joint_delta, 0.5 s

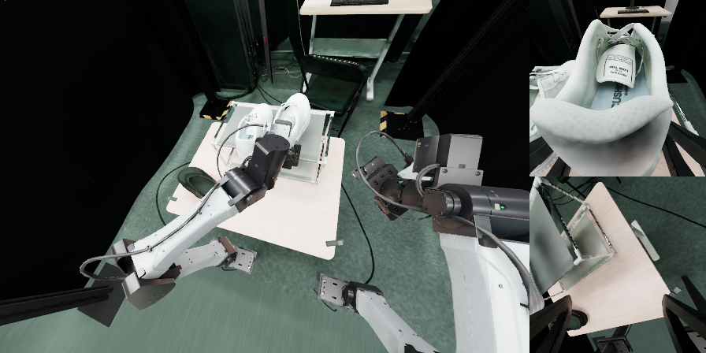R joints 6 75 89 -74 -11 46, 289 -168 282, 46 24 -86, -49 -73 -47, 97. L joints -32 73 66 -20 -29 -12, 373 90 307, 92 -1 -39, -2 -100 -2, 83. Camera 59 3 717, 40 23 -89, 27 -95 -13

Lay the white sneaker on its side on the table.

R500500500500500500501 L500507500503497495460
